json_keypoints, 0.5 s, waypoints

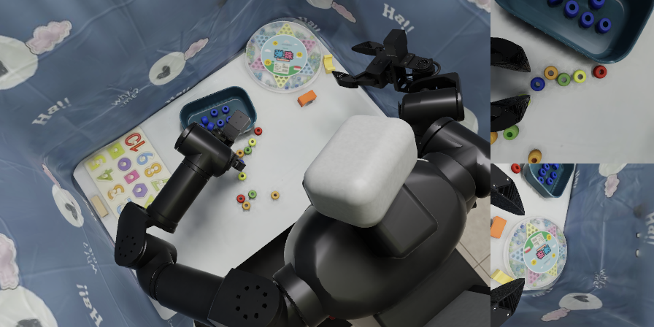R 378 -352 247, 80 17 -57, 24 -97 4, 92. L 355 52 66, -6 -27 -96, -97 -22 12, 35. Camera 117 188 1157, 19 -14 -97, -60 -80 0
{"right": {"points": [282.0, -372.5, 315.4, 365.0, -297.2, 244.7, 391.7, -406.3, 249.2]}, "left": {"points": [362.0, 84.1, 181.4, 327.9, 45.5, 69.5, 381.3, 57.6, 62.7]}}

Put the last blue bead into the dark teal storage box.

{"left": {"points": [354.7, 70.6, 137.3, 320.7, 31.6, 25.5, 374.6, 43.8, 18.7]}}
